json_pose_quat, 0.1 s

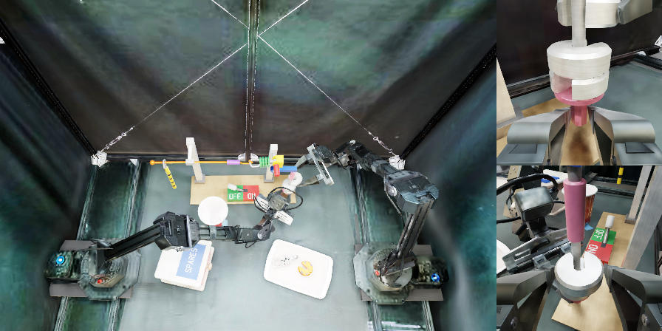R 297 -169 138, -35 86 -37, 93 37 1, 49. L 281 -144 44, 82 -54 -21, -55 -83 -1, 16. Camera -210 14 1242, 45 -1 -89, 1 -100 2
{"right": {"position": [0.297, -0.169, 0.138], "rotation": [0.464, -0.461, -0.687, -0.316], "gripper": 0.049}, "left": {"position": [0.281, -0.144, 0.044], "rotation": [0.178, 0.743, -0.227, 0.604], "gripper": 0.016}}

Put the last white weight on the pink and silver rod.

{"right": {"position": [0.290, -0.160, 0.136], "rotation": [0.465, -0.464, -0.685, -0.314], "gripper": 0.036}, "left": {"position": [0.281, -0.144, 0.045], "gripper": 0.002}}
